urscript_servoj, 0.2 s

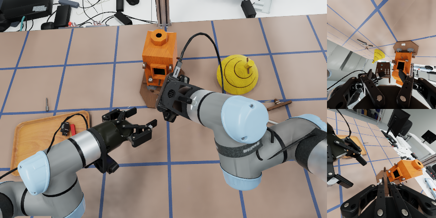R joints 109 -89 130 -179 -74 -49, 468 2 251, 55 49 -67, 83 -40 39, 11. L joints -91 -90 -151 23 50 -172, 409 57 235, 58 -67 -46, 61 73 -29, 84. Camera 166 -19 798, 42 4 -91, -3 -100 -5
servoj([1.8972, -1.5476, 2.2733, -3.1161, -1.2974, -0.8623]) # right
rq_move(224) # right
servoj([-1.5953, -1.5731, -2.6289, 0.4050, 0.8705, -3.0035]) # left
rq_move(11) # left

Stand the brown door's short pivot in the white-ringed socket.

servoj([1.8903, -1.5600, 2.2763, -3.0976, -1.2817, -0.7620]) # right
rq_move(255) # right
servoj([-1.6322, -1.6821, -2.6560, 0.6363, 0.8581, -3.0127]) # left
